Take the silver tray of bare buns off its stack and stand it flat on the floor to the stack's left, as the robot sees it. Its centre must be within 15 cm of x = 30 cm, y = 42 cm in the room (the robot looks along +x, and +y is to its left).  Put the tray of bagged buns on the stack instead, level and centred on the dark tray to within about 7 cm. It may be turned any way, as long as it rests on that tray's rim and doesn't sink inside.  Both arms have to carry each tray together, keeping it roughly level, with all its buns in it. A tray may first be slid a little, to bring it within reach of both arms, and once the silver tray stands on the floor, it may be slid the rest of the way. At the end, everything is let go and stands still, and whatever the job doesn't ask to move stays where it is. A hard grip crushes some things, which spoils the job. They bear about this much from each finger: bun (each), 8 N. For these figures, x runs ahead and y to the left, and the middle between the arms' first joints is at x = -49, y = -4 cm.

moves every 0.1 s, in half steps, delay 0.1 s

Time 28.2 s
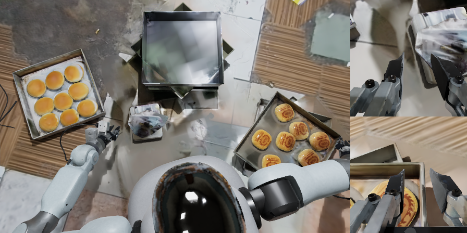C578 R711831291537573557580507440030e652691257 L434827306522582554598484485031e393722190

R502554498 L571494493498510498500
R504552501 L575494492498510500500
R504548501e496550460 L578492495500510500500
R504538501e496540458 L578494495500510498500
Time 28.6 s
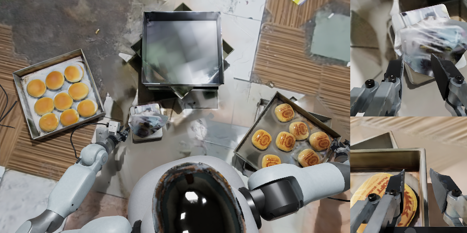C578 R711841292536574557580507441030e650700253 L448826305525582552596483479031e395724192

R509528498 L576494495500510498500e504512521
R506514499500502498470 L574494494500510500500e504510523
R502506498500502498470 L577494493500510500500
R500502500500500500479 L579494493500510498500
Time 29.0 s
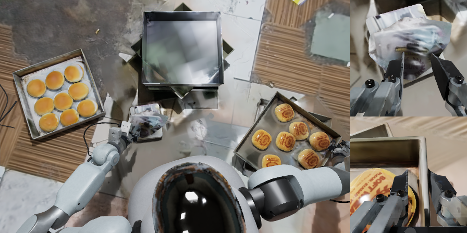C578 R712845291538573557579506439004e650705249 L463825304529582550595484473031e396728195

R494502501 L575496492498510498500
R494502501e503500484 L573496494498510500500
R494502501e502500480 L574496494500510500500e510516533
R496500501 L577496493500510498500e507512538
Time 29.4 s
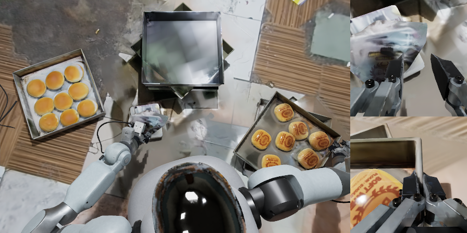C578 R712845291537573557580506440005e650705248 L477824303532582548593483466031e400733199

R496498499 L575498492500510498500
R494496499500502500496 L574498494500510500500
R492494498 L575500492500510500500
R492494498 L576498495500510500500e516516542
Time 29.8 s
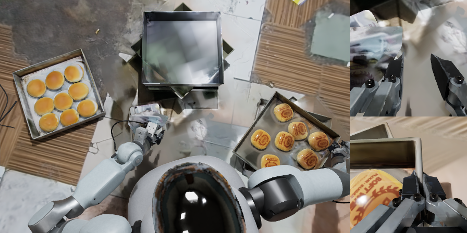C578 R711845290538573556579507439005e650704247 L492824302536581546590483460031e403737206

R492494498500502500496 L573500492498510500500e515512550
R493496497500504500496 L573498494500510500500
R491496496e505490483 L573502492500510500500
R490494498502504498496e506490481 L573506492498510500500e523516547
